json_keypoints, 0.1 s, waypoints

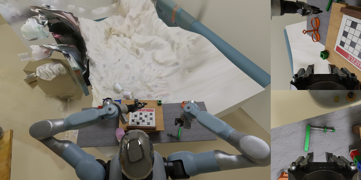R 311 -328 172, 7 6 -100, 27 96 7, 31. L 418 -79 331, 40 -74 -54, -8 55 -83, 37. Camera -92 0 1296, 56 -2 -83, -5 -100 -2
{"right": {"points": [302.6, -335.2, 291.2, 304.4, -352.9, 169.8, 318.2, -303.9, 173.6]}, "left": {"points": [370.6, 10.1, 395.4, 416.0, -63.6, 307.5, 420.5, -94.9, 354.5]}}

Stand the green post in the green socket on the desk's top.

{"right": {"points": [300.0, -357.8, 273.1, 297.5, -374.1, 151.5, 314.6, -325.2, 155.7]}, "left": {"points": [370.8, 10.2, 395.7, 415.9, -63.7, 308.0, 420.5, -94.8, 354.5]}}
